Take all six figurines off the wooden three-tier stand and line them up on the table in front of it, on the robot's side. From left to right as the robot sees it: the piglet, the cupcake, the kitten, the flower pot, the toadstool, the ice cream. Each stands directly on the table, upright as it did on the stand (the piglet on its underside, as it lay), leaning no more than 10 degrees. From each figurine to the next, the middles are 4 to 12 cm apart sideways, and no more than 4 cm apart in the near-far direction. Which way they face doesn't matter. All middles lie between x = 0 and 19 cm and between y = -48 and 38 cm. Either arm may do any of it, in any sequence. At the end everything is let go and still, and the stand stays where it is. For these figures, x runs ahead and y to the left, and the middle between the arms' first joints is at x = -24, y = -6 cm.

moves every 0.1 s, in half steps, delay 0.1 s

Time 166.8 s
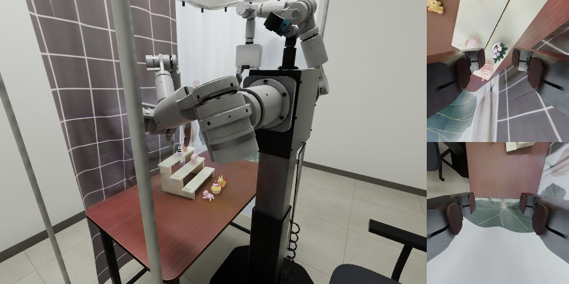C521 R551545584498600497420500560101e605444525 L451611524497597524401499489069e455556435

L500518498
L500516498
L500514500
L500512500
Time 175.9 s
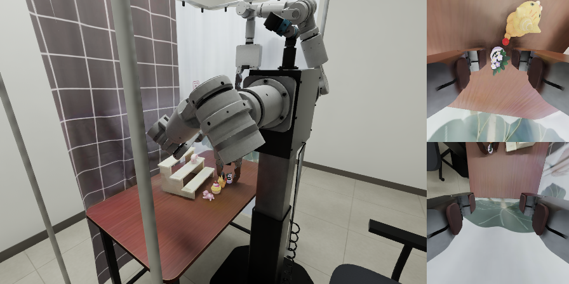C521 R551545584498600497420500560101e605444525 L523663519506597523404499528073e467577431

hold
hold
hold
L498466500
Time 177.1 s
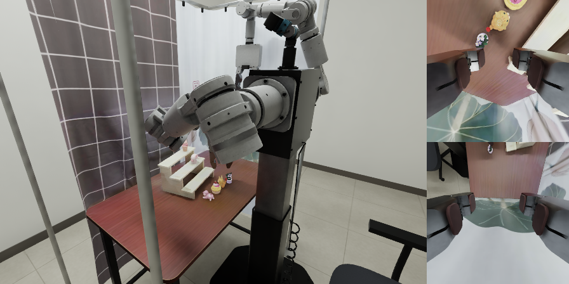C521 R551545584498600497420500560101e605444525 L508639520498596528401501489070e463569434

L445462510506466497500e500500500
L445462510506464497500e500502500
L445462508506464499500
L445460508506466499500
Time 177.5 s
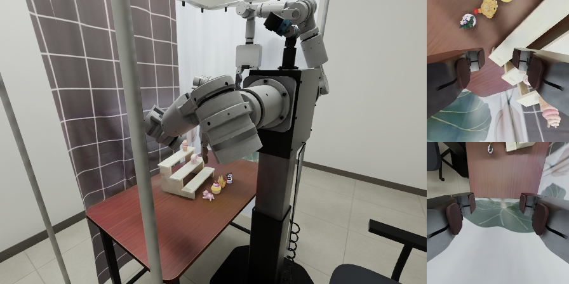C521 R551545584498600497420500560101e605444525 L495631522491595531407503463070e462567434

L445460510506464499500
L445460508504464499500
L446460508504466497500
L447462510506466497500e508488511
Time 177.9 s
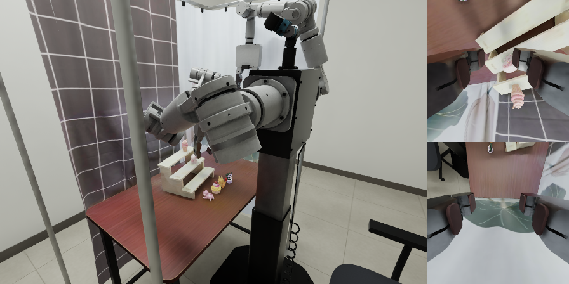C521 R551545584498600497420500560101e605444525 L482622524483594531421506439070e462564435

L447464510506466499500e512490512
L474480505502482500500
L498494500
hold
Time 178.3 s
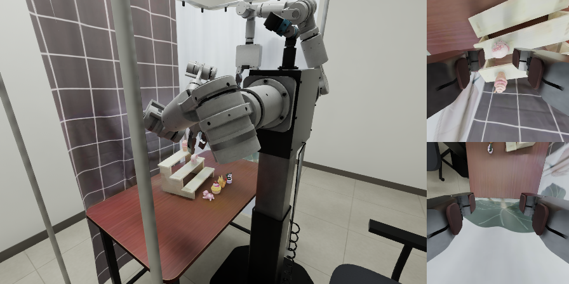C521 R551545584498600497420500560101e605444525 L475617525478593530432508427070e463562437

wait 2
L496512503498498500511
L493524505498496502511
L495526505496496503500
L494526503496496503500
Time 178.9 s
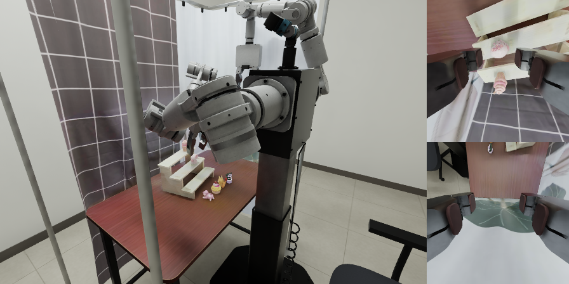C521 R551545584498600497420500560101e605444525 L474620526476593528433505426078e464562438

L495524505496496503500
L495524505496496503500
L494522503496496503500
L498512500
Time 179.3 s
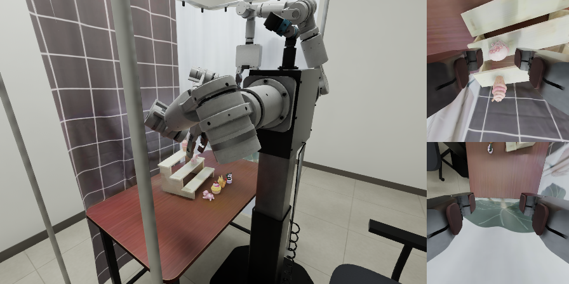C521 R551545584498600497420500560101e605444525 L473625527474593525435502424079e466563438

L498510502
L496514503e508514499
L496516503e510514498
L498516502500498500500
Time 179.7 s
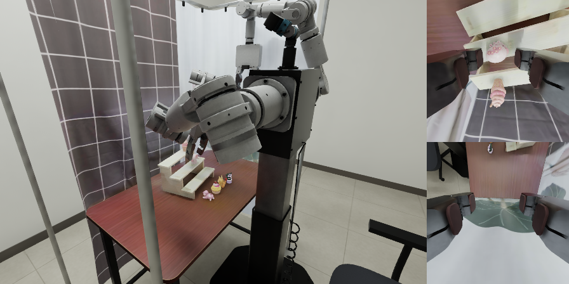C521 R551545584498600497420500560101e605444525 L472628527473593524436501423079e467564438

L496514503
L498512502
L498510500498498500500
L498510500
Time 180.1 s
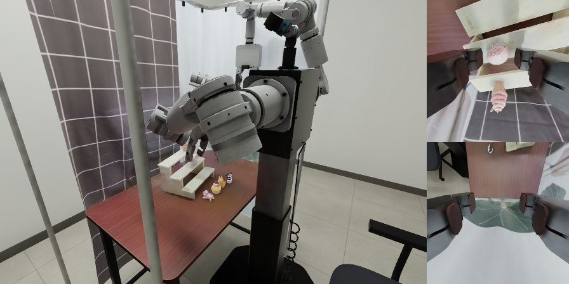C521 R551545584498600497420500560101e605444525 L471631528473593524436501423079e468566438

L498508502
L496506503
L498506500
L498506500
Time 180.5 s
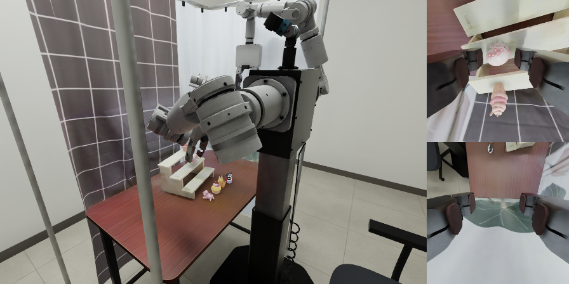C521 R551545584498600497420500560101e605444525 L471632528473593524436501423079e468566438

L498506500
L498506500
L498506500
L500504500498500502500
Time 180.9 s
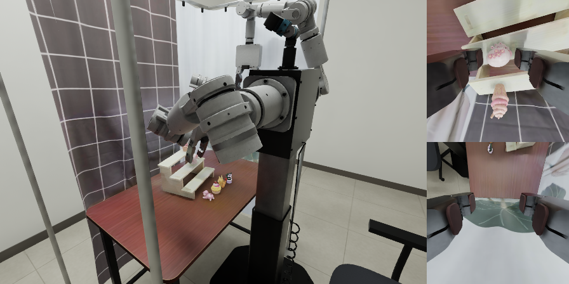C521 R551545584498600497420500560101e605444525 L471633529473593524436501423079e468566438

L500504500
L498504502
L498504502
L500506500
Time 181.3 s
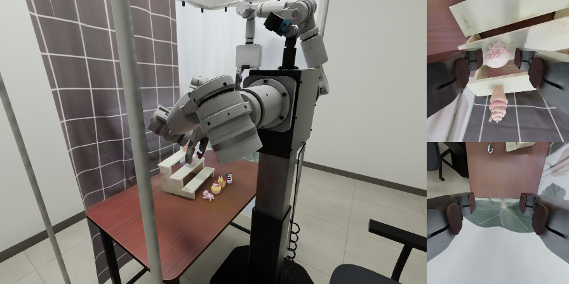C521 R551545584498600497420500560101e605444525 L470634529472593523437500423079e469566438

L500506500
L498504500
L498504500
hold
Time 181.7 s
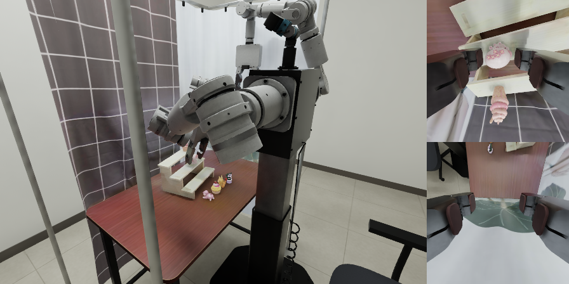C521 R551545584498600497420500560101e605444525 L471635529472593523437500423079e469567438

hold
hold
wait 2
L500500500500498500474
L500500500500498500474
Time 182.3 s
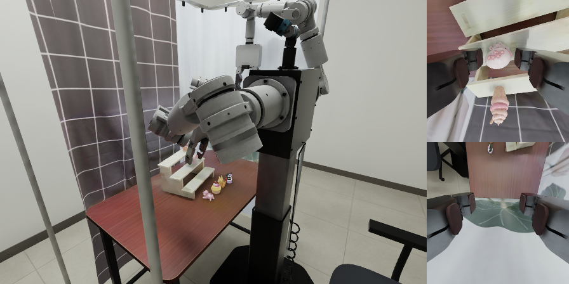C521 R551545584498600497420500560101e605444525 L470635529472593523437500422057e469567438

L500500500500500500506
hold
L500500500500500500505
L500500500500500500507
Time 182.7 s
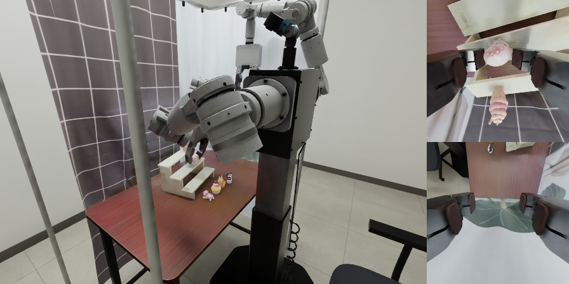C521 R551545584498600497420500560101e605444525 L470635529471593523437500422049e469567438

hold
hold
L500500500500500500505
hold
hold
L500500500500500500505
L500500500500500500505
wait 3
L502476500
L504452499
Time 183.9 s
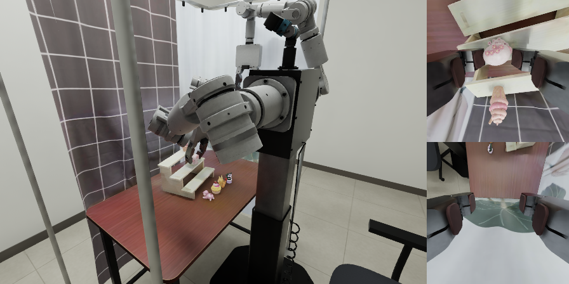C521 R551545584498600497420500560101e605444525 L470634528472593522437499422051e469566439

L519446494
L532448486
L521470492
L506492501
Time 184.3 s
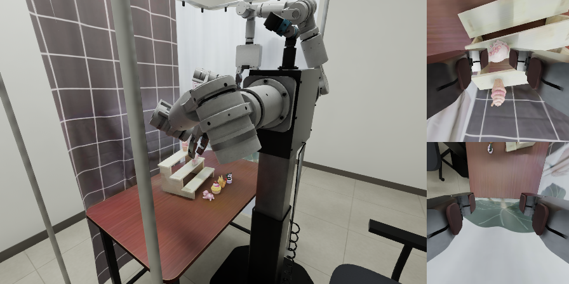C521 R551545584498600497420500560101e605444525 L475625527471593522437499422051e470562441

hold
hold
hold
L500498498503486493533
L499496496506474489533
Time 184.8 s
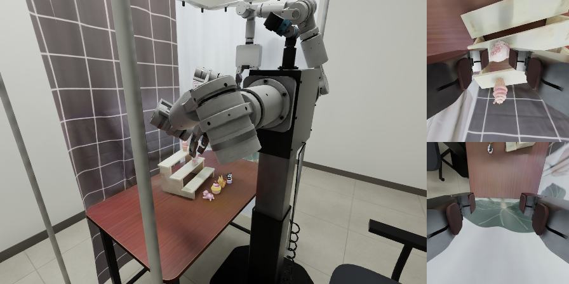C521 R551545584498600497420500560101e605444525 L475624527472593523440502420071e471562441

L499498496506472489509
L499500496506472487500
L499502496508472486500
L498506498508472486500
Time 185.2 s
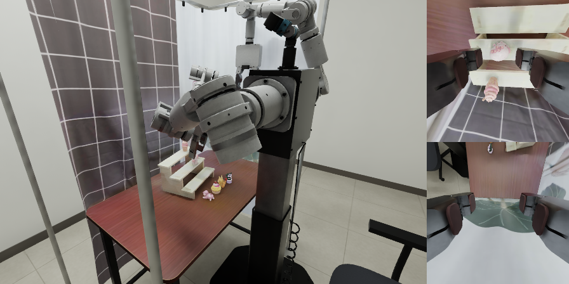C521 R551545584498600497420500560101e605444525 L475624526477595522460511409082e472563441

L498508500506474487500
L498508500506472487500
L498514500505484493500e486506492
L498518500e482502491
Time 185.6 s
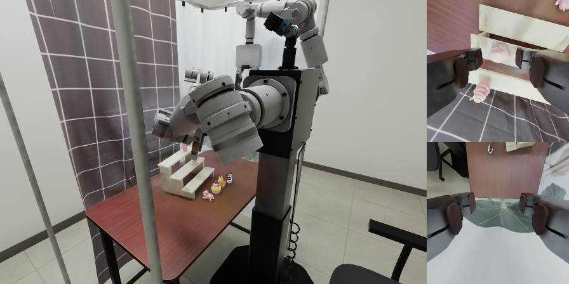C521 R551545584498600497420500560101e605444525 L475626526481596522479518404081e471566440

L494514501
L496514503
L498514500
L496512501
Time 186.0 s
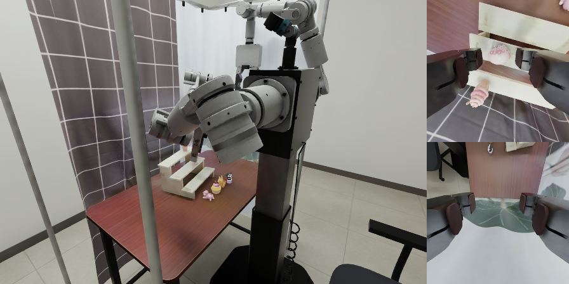C521 R551545584498600497420500560101e605444525 L474628527481595523478518404081e469567439

L496512501
L498510502e489494496
L498508502e487492496
L496508499
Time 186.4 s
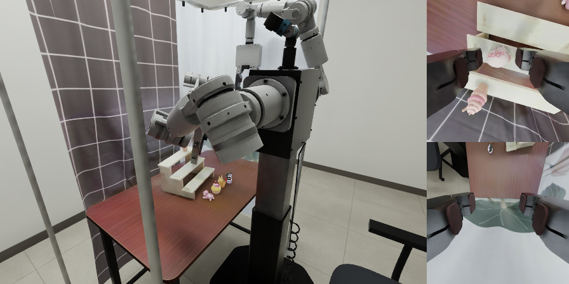C521 R551545584498600497420500560101e605444525 L474631527481596523478518404081e468568438

L498508500
L498506500
L498506500
L500506500
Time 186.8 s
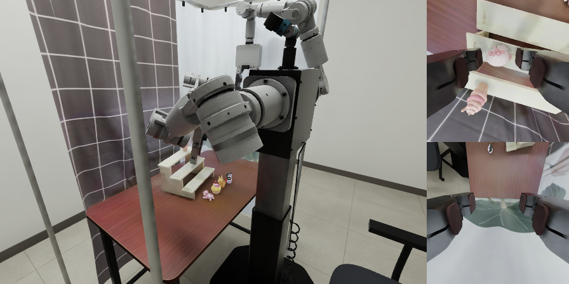C521 R551545584498600497420500560101e605444525 L473632527481595523478519404081e468568437

L500504500
L498504500
L498506500e489494498
L500506500e489492498
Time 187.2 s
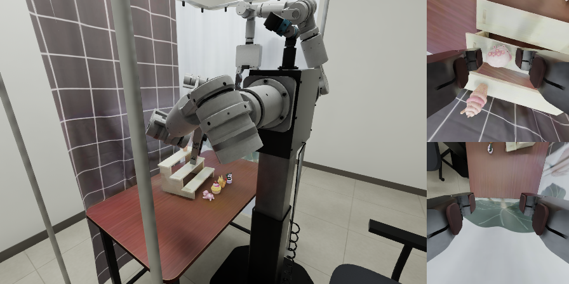C521 R551545584498600497420500560101e605444525 L473634527481596523478518404081e467568437

L496504501
L498504500
L500504500
L498504500
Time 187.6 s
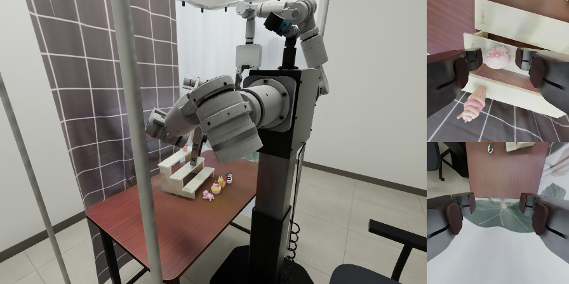C521 R551545584498600497420500560101e605444525 L473634527481595523478518404081e466568437

L498506500
L500506500
hold
hold
